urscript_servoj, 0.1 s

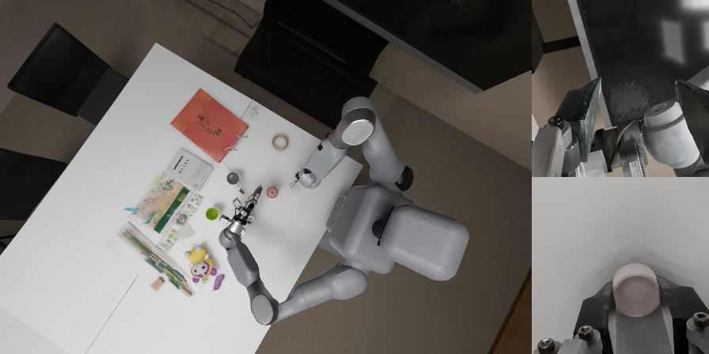R joints -113 -80 60 125 127 -29 12, 278 -92 19, -1 -3 -100, 92 -39 0, 29. L joints -22 -42 83 -76 -122 41 72, 464 54 253, -12 -98 16, -21 18 96, 49. Camera 432 58 1218, 3 -7 -100, -90 -43 0
servoj([-1.9744, -1.3945, 1.0477, 2.1793, 2.2215, -0.5141, 0.2149]) # right
rq_move(170) # right
servoj([-0.3821, -0.7250, 1.4444, -1.3253, -2.1321, 0.7149, 1.2496]) # left
rq_move(114) # left

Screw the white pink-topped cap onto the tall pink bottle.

servoj([-1.8716, -1.2880, 1.0372, 2.2548, 2.1451, -0.4812, 0.1731]) # right
rq_move(196) # right
servoj([-0.3838, -0.7245, 1.4484, -1.3242, -2.1315, 0.7129, 1.2489]) # left
rq_move(115) # left
